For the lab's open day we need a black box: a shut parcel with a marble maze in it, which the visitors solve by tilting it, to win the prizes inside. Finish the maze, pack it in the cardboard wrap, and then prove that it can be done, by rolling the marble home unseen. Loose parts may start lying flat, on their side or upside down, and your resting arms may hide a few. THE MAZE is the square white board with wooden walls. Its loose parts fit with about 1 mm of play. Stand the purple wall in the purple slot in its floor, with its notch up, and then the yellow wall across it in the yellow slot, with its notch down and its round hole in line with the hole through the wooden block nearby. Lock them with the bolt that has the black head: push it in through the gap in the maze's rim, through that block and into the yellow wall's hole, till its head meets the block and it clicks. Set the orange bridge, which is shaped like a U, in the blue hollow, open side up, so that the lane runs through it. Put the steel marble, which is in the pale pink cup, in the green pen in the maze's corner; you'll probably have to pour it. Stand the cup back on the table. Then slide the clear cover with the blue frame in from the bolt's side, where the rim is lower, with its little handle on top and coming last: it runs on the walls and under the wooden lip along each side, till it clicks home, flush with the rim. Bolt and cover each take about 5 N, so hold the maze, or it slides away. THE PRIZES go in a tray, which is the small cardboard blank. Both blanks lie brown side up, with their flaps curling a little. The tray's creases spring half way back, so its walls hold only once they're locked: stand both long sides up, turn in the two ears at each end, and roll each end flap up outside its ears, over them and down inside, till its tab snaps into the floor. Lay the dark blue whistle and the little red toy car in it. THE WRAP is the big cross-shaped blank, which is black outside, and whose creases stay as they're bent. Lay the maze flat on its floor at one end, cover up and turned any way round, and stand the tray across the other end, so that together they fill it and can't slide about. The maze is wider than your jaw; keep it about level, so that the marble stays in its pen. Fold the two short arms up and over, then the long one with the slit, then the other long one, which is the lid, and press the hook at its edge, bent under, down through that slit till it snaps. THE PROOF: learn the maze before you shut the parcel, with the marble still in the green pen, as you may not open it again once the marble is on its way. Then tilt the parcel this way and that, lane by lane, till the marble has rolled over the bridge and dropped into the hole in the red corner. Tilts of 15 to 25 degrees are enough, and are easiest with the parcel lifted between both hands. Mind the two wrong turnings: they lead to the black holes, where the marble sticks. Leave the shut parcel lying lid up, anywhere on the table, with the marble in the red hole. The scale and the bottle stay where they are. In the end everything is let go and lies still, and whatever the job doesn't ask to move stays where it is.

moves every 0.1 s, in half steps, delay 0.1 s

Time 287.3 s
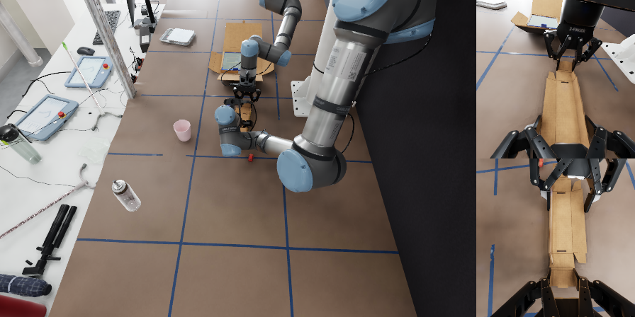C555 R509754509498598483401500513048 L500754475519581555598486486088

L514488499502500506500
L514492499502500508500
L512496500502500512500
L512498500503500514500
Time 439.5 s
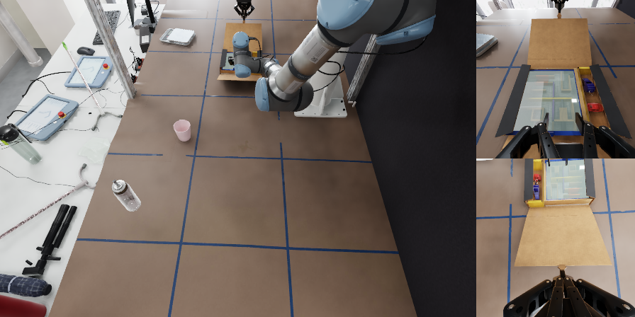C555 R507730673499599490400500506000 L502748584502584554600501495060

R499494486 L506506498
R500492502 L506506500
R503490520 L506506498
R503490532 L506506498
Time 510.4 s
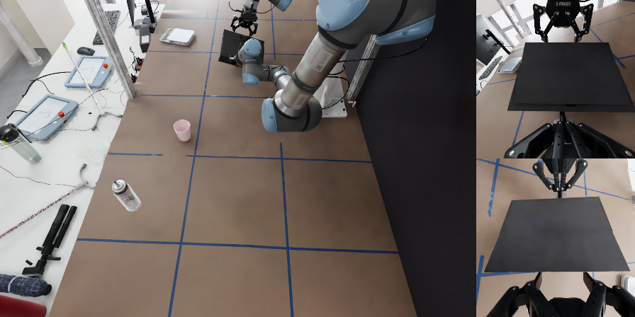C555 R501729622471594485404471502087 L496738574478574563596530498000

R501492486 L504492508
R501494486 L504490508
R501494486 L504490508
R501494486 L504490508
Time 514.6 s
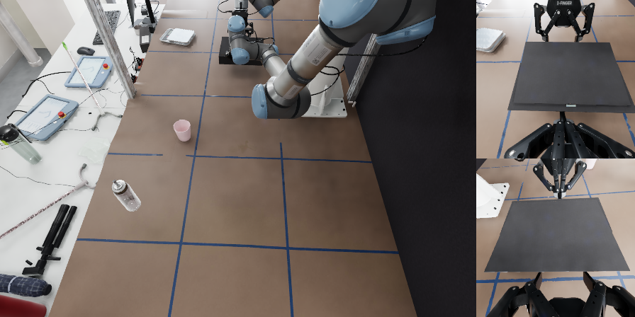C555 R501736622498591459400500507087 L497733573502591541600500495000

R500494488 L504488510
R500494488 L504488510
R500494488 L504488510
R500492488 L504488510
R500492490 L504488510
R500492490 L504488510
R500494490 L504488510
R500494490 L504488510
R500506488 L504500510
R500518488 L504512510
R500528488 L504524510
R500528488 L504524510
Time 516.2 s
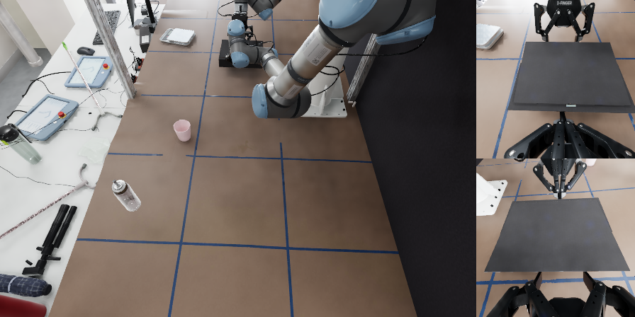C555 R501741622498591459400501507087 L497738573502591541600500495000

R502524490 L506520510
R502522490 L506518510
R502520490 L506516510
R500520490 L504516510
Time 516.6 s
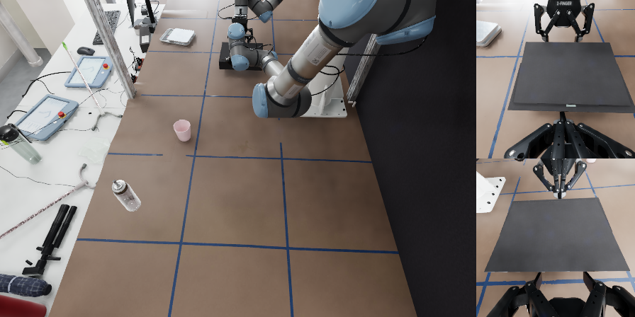C555 R501744622498591459400501507087 L497742573502591541600500495000

R500518488 L504516510
R500518488 L504514510
R502516488 L506512510
R502514490 L506510510
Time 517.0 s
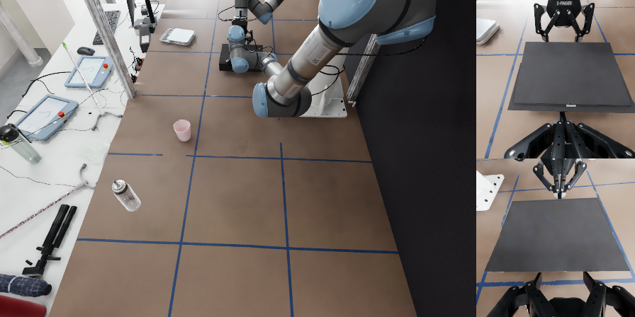C555 R501747622498591459400501507087 L497745573502591541600500495000

R502512490 L506508510
R502510490 L506506510
R500508490 L504506510
R500508490 L504504510
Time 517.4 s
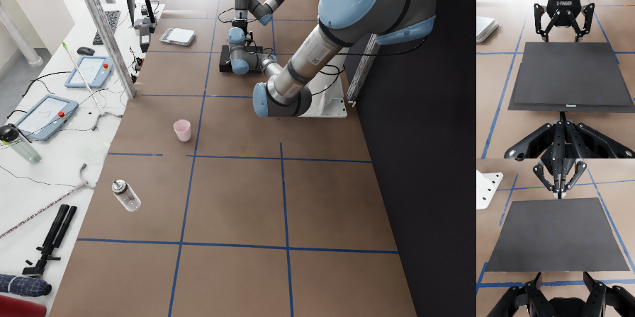C555 R501749622498591459400501507087 L497747573502591541600500495000

R500506490 L504504510
R502506488 L506502510
R502504488 L506500510
R502504488 L506500510
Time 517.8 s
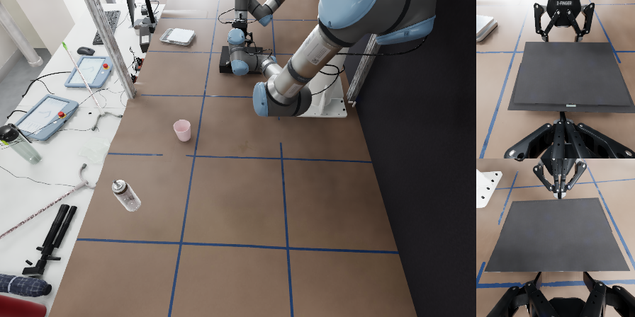C555 R501751622498591459400501507087 L497748573502591541600500495000

R502504490 L506500510
R500504490 L504500510
R500504490 L504500510
R500504490 L504500510
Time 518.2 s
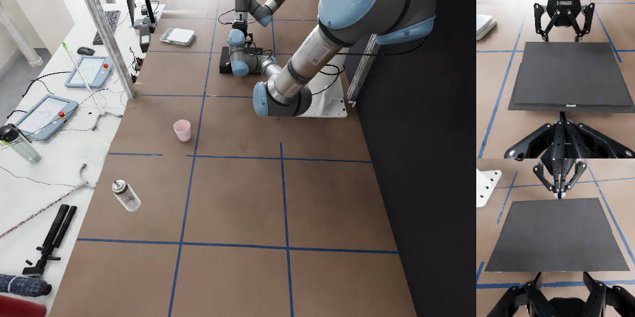C555 R501752622498591459400501507087 L497749573502591541600500495000

R502502490 L506500510
R502504490 L506500510
R502504488 L506500510
R502504488 L506500510
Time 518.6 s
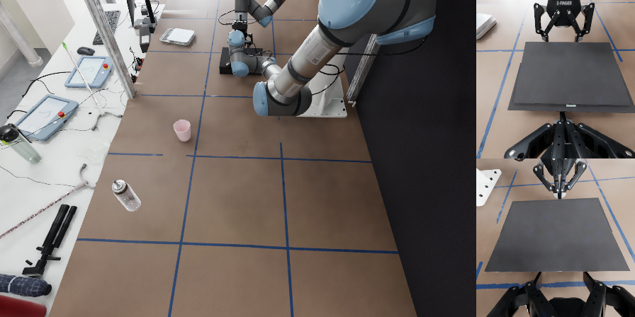C555 R501752622498591459400501507087 L497750573502591541600500495000

R500502488 L504498510
R500498490 L504496510
R500496490 L504494510
R500496488 L506494510
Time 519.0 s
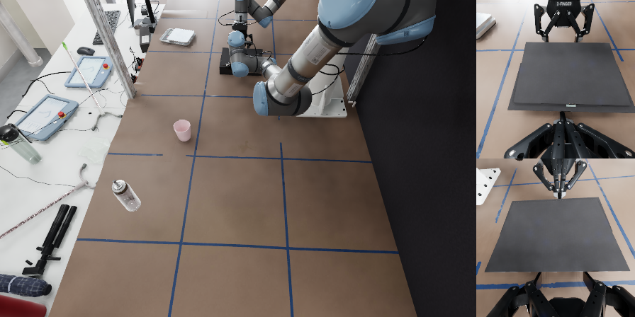C555 R501753622498591459400501507087 L497750573502591541600500495000

R500494488 L506494508
R500494488 L506494508
R500494488 L506494508
R500494488 L506494508
R500494488 L506494508
R500494488 L506494508
R500494488 L506494508
R500494488 L506494508
R500494488 L506494508
R502496494 L506494502
R502496500 L506494496
R502486508 L504484488
R503476514 L503476482
R501468522 L503468476
R499468524 L499472472
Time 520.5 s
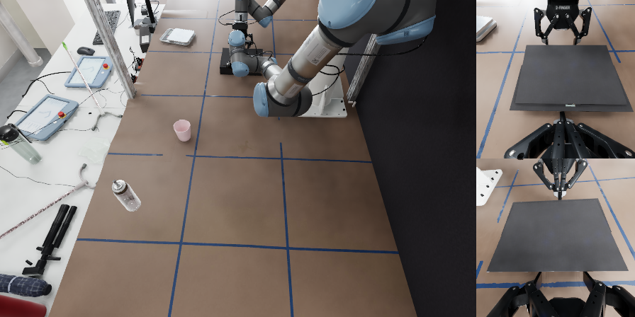C555 R501752622498591458400501506087 L498749573502590543600500494000

R501464526 L497470470
R501462524 L497466472
R501458522 L497462472
R501456522 L497460472
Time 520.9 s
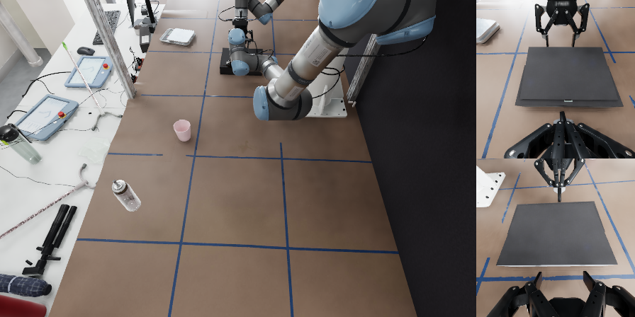C555 R501748625498591458400500506087 L498745570502590543600500494000

R501454522 L499458472
R501454522 L499458472
R501456522 L499460474
R501466516 L499470480
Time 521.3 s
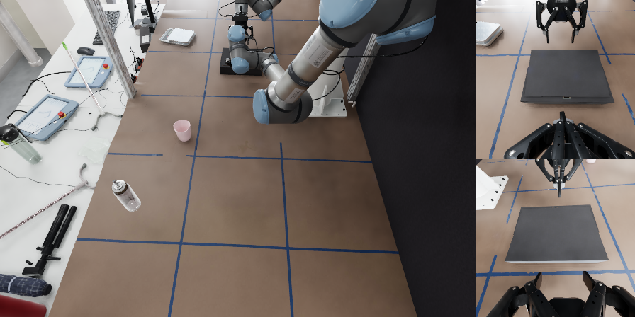C555 R502743627498591458400500506087 L497739567502590543600500494000

R500476512 L497480484
R500486508 L498490488
R500492504 L498496490
R500496504 L500500492
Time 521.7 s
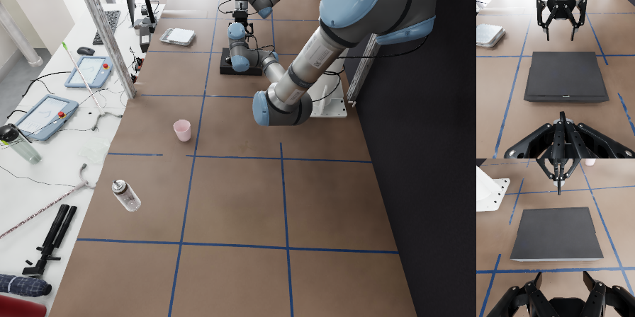C555 R502740629498591458400500506087 L497736566502590543600500494000

L500502494
L500502494
L500502496
hold
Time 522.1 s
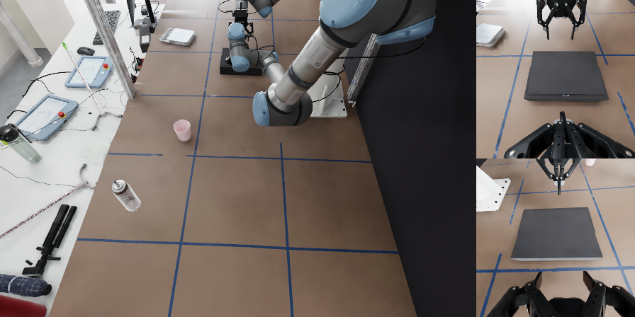C555 R502739629498591458400500506087 L497736565502591542600500495000

hold
hold
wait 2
L500500502500500500540
L500500502500500500540
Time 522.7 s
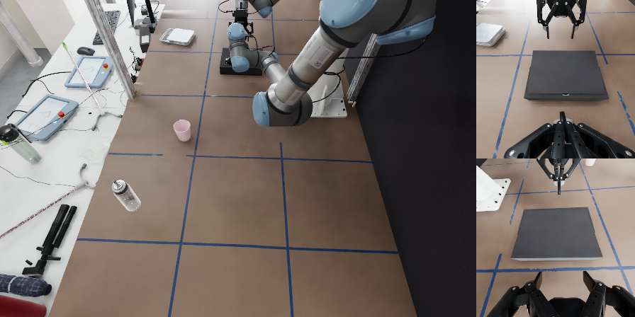C555 R502739629498591458400500506087 L497736565502591542600500495000

L500500502500500500540
L500500502500500500540
L500500502500500500540
L500498502500500500540
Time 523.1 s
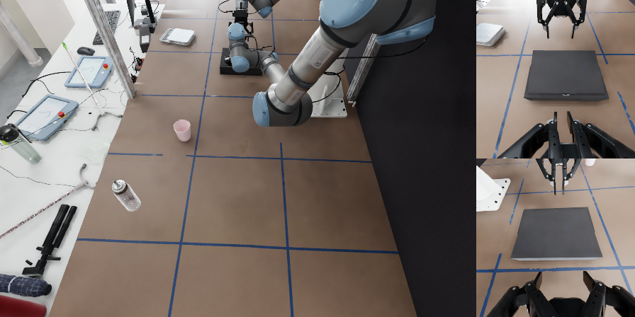C555 R502739630498591458400500506087 L497736565502591542600500495032

L500498502500500500540
L500498500500500500540
L500500500500500500540
L500500498500500500529
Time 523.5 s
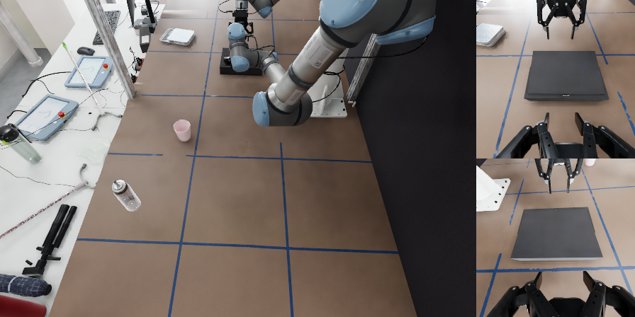C555 R502740629498591458400500506087 L497736565502591542600500495066

L500500500500500500515
L500500500500500500508
hold
hold
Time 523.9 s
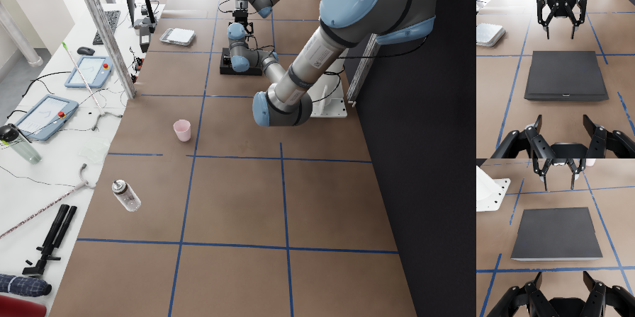C555 R502740629498591458400500506087 L497736565502591542600500495087

hold
hold
hold
hold
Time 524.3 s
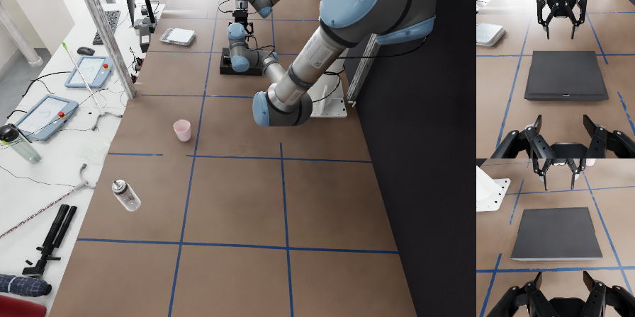C555 R502740629498591458400500506087 L497736565502591542600500495087

hold
hold
hold
hold
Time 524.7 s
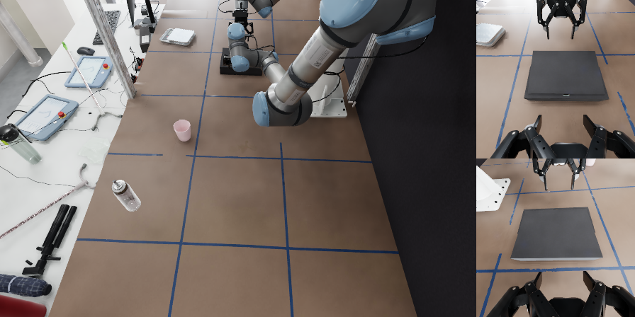C555 R502740629498591458400500506087 L497736565502591542600500495087

hold
hold
hold
hold
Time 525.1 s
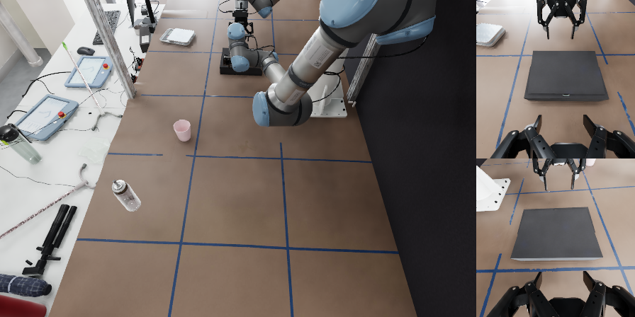C555 R502740629498591458400500506087 L497736565502591542600500495087

done
